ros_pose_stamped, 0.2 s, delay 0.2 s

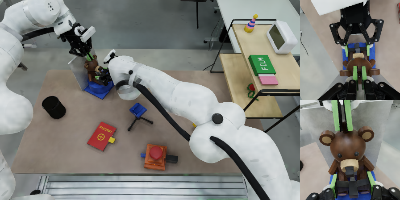R 642 245 117, 43 79 -43, 88 -48 0, 59. L 658 281 215, -18 -36 -92, -88 48 -1, 9. Camera -2 3 879, 53 -2 -85, 0 -100 2
right_pose: {position: {x: 0.6416, y: 0.2450, z: 0.1170}, orientation: {x: -0.727, y: -0.432, z: -0.459, w: 0.272}}
right_gripper: {position: 0.0588}
left_pose: {position: {x: 0.6577, y: 0.2810, z: 0.2154}, orientation: {x: 0.500, y: -0.842, z: 0.108, w: 0.174}}
left_gripper: {position: 0.0094}

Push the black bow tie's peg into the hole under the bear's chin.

right_pose: {position: {x: 0.6453, y: 0.2561, z: 0.1172}, orientation: {x: -0.723, y: -0.434, z: -0.461, w: 0.276}}
right_gripper: {position: 0.0188}
left_pose: {position: {x: 0.6513, y: 0.2696, z: 0.2113}, orientation: {x: 0.494, y: -0.842, z: 0.110, w: 0.186}}
left_gripper: {position: 0.0003}
